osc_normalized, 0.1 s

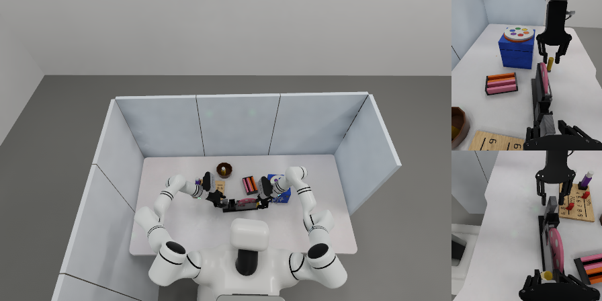R 370 -91 102, -4 44 -90, 100 10 0, 28. L 387 88 94, 7 -65 -76, -99 -11 0, 39. Camera -181 45 1381, 57 3 -82, 2 -100 -2

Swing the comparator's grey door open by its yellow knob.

[0.000, 0.000, 0.000, 0.000, 0.000, 0.000, 0.10, 0.003, -0.001, -0.013, 0.000, 0.000, 0.000, -0.29]
